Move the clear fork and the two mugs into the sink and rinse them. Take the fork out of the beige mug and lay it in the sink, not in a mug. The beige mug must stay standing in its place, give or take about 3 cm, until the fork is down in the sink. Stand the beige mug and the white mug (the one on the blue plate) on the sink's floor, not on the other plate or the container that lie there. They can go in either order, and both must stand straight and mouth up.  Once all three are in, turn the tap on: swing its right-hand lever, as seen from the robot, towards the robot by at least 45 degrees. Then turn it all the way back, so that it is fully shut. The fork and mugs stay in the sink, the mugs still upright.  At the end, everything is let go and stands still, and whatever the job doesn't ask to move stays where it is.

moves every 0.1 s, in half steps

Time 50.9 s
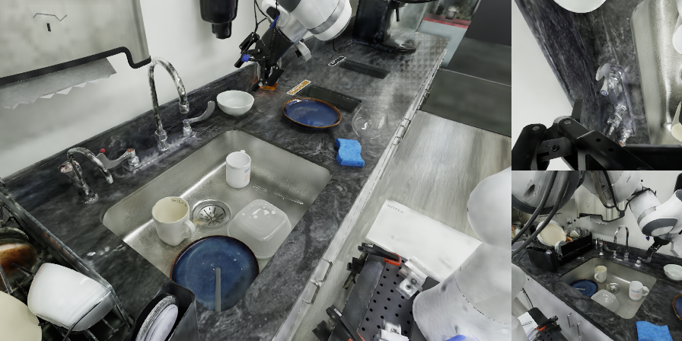C541 R496587449440580503554543428088e600499354

R496498504
R496498504
R496498504
R496498502
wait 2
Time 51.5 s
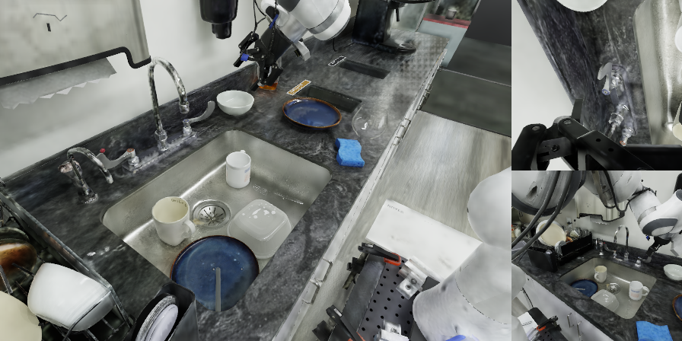C541 R496586449440580503554543428088e600499355

hold
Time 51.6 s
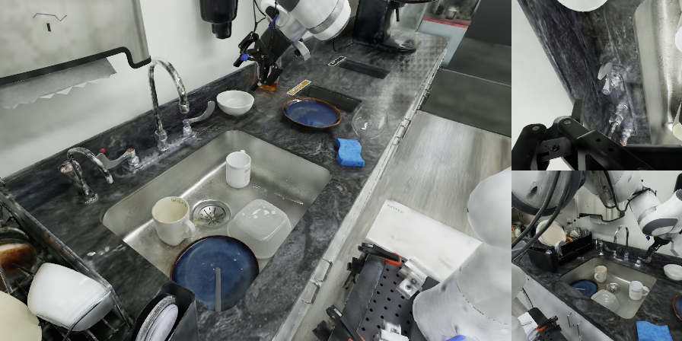C541 R496586449440580503554543428088e600499355

done
